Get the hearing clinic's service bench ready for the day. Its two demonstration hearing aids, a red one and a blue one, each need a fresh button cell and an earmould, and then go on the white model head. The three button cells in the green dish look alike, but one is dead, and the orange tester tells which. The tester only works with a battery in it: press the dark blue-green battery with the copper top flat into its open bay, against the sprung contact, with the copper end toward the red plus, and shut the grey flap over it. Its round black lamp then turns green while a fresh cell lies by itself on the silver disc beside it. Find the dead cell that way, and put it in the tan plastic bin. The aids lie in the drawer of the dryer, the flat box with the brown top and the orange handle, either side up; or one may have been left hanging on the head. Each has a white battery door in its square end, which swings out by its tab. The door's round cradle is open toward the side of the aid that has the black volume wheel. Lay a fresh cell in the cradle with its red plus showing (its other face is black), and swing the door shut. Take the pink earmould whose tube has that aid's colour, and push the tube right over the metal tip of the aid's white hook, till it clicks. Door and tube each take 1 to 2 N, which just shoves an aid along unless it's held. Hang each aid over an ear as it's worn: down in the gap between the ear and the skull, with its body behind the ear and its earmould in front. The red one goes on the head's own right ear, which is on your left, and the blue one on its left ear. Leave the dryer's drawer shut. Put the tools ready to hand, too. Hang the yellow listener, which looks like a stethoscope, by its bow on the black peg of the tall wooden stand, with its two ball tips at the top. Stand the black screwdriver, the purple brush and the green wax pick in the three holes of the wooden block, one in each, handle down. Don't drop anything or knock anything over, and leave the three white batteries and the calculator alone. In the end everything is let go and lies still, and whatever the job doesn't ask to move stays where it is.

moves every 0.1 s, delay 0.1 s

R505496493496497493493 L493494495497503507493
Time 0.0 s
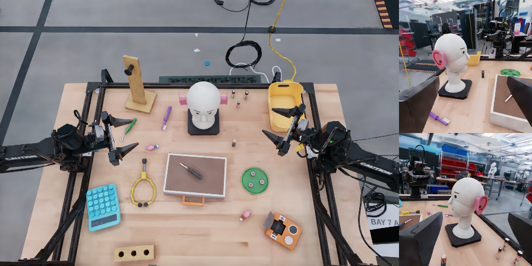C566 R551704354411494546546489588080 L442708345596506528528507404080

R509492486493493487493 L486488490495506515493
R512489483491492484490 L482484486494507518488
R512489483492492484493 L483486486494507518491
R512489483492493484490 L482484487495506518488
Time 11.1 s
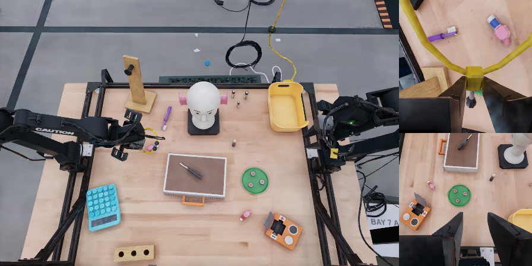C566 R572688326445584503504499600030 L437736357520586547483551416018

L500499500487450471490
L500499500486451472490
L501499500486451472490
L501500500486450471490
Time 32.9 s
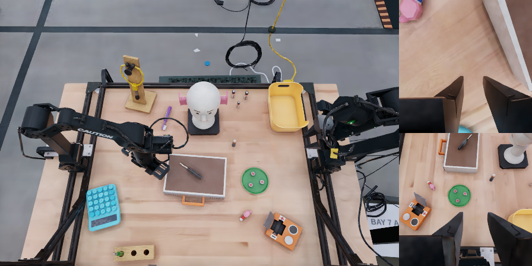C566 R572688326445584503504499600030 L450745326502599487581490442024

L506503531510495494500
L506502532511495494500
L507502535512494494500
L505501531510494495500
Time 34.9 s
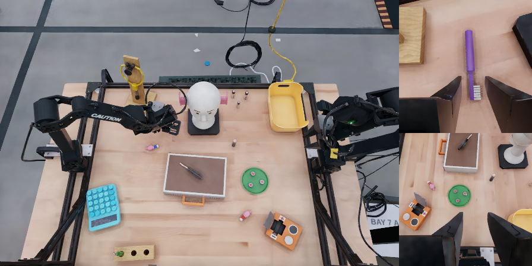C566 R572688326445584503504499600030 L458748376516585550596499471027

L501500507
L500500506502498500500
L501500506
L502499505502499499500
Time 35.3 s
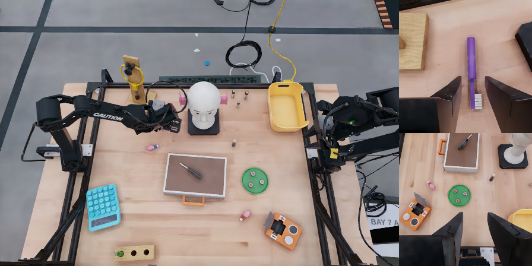C566 R572688326445584503504499600030 L459748379515583553596500473027

L501500504
L500500502
hold
hold
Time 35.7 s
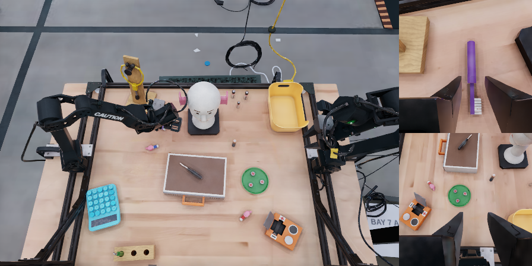C566 R572688326445584503504499600030 L459748380515583554597499474027

hold
L501506506
L503511509
L503511510
L503508508
L502507506
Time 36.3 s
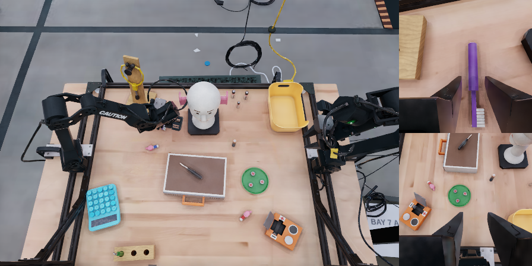C566 R572688326445584503504499600030 L459752383515583554597499474027

L502507505
L502505504
L502504504
L501504503
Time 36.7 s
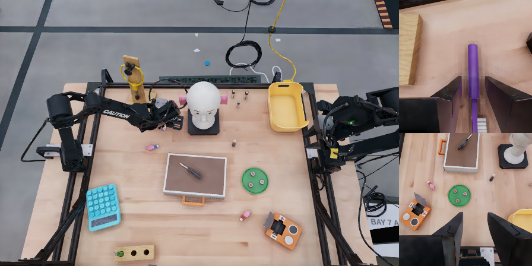C566 R572688326445584503504499600030 L460755385515583554597499474027

L501503503
L501503503
L501503502
L501501501500499500473
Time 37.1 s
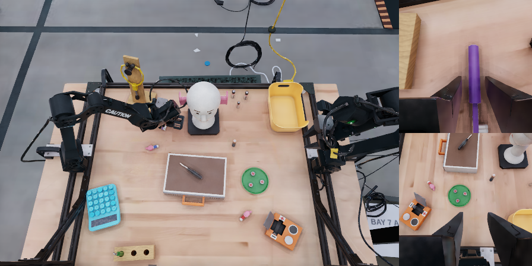C566 R572688326445584503504499600030 L460756386515583554597499474027

L501500500500499500473
L500500501500499499484
L500500501501500499488
L500500500500500500488
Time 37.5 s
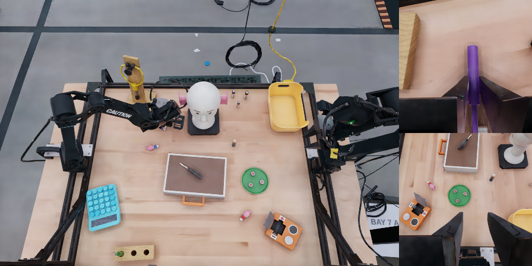C566 R572688326445584503504499600030 L460756386515583554597499475012

L500500500500500500488
hold
hold
hold
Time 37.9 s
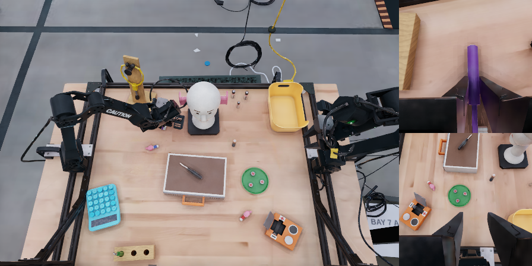C566 R572688326445584503504499600030 L460756386515583554597499475013

hold
L499486497
L499472493
L500471481494504500490
L498481470489507500490
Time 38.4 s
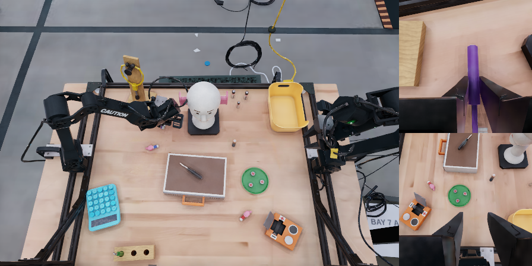C566 R572688326445584503504499600030 L460748383515584553596499474013

L499487469488508499490
L499488468489507499490
L498489466489507500490
L499489464488507500490
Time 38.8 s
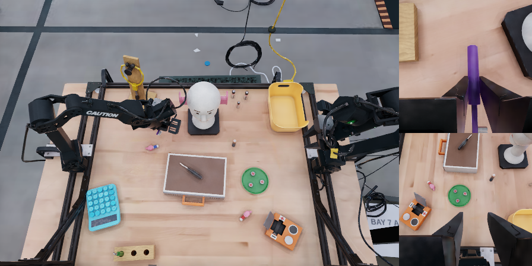C566 R572688326445584503504499600030 L459744369520591536593493464013

L499489464488506501490
L498490463488506501490
L499490464488506501490
L499491464488506502490
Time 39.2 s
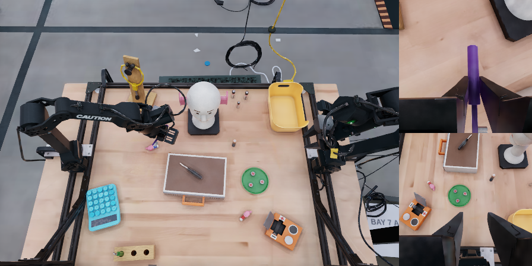C566 R572688326445584503504499600030 L459740355521596518590488458013

L499491463488506502490
L498491463488506502490
L497492463488506503490
L497492463488506504490
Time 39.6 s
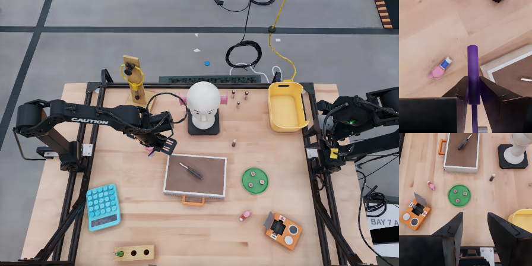C566 R572688326445584503504499600030 L458736341518598500587484454013

L498492463488505504490
L498493463488505505490
L497495462488505505490
L498495463488504505490
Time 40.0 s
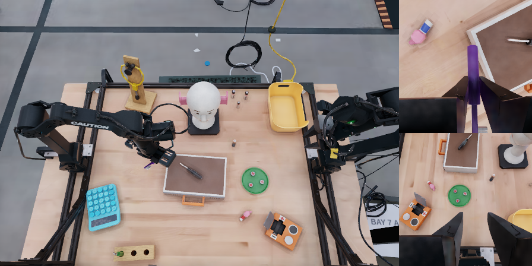C566 R572688326445584503504499600030 L457734326511598483585482450013

L498495462488504506490
L497495462488504507490
L496496463489504507490
L497497463489504507490
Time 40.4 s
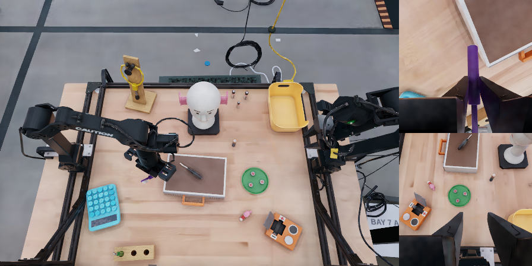C566 R572688326445584503504499600030 L455732311501595467584482449013

L497498462489504507490
L497497462489504507490
L497498463490504508490
L497499462490504509490
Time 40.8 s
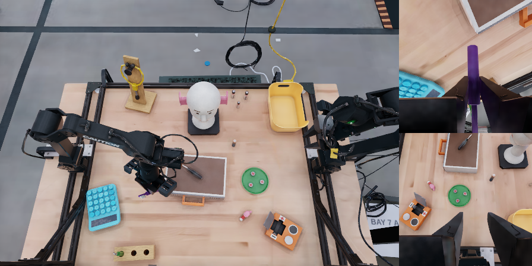C566 R572688326445584503504499600030 L454732296489588454583483447013

L497499462490503509490
L497499463491503509490
L497500462491503510490
L497501462491503510490
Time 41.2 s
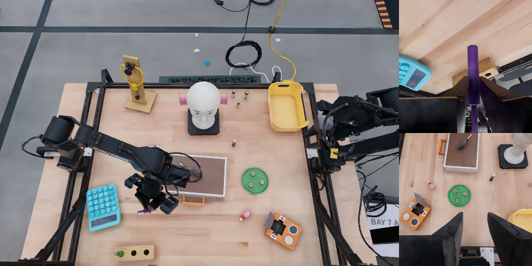C566 R572688326445584503504499600030 L453732281476579444583487446013

L496501463491503511490
L497501463492502511490
L497501465493502510490
L498501478496502506490
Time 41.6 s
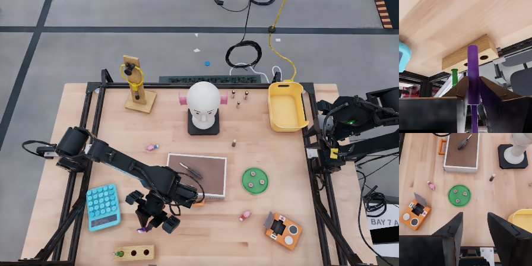C566 R572688326445584503504499600030 L452733266463568437583494445013

L499501483497501505490
L499502483496501505490
L498502482496501505490
L499501486497501504490
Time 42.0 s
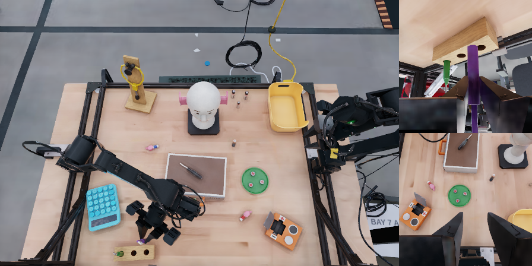C566 R572688326445584503504499600030 L451734259457562434582497443013

L500500489498501503490
L499501491499501503490
L500501493499500502490
L500500494499500502490
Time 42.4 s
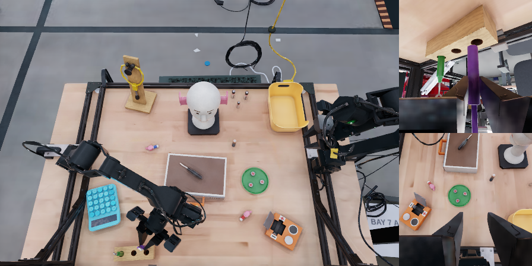C566 R572688326445584503504499600030 L451734256454559434582499443013

L500500495
L500500495499501502490
L500500494
L500500495499500501490
